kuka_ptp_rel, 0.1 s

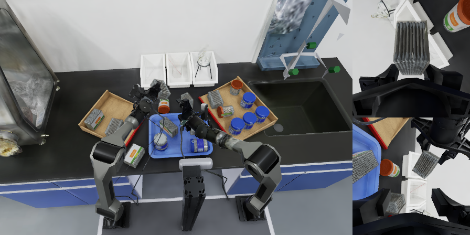R joints 39 101 -63 47 -14 57, 422 -3 204, 82 43 -38, 39 6 92, 72. L joints -21 111 -80 -62 -7 -3, 543 115 220, 91 -22 -36, -19 55 -81, 45. Camera -174 33 1032, 55 -2 -83, -5 -100 -1

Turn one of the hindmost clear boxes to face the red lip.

R: PTP_REL {A1 0.92, A2 0.86, A3 -0.81, A4 2.13, A5 -2.22, A6 -0.14}
R: GRIP(71.9)
L: PTP_REL {A1 -1.13, A2 -0.76, A3 0.75, A4 -1.87, A5 -1.57, A6 0.15}
L: GRIP(28.3)
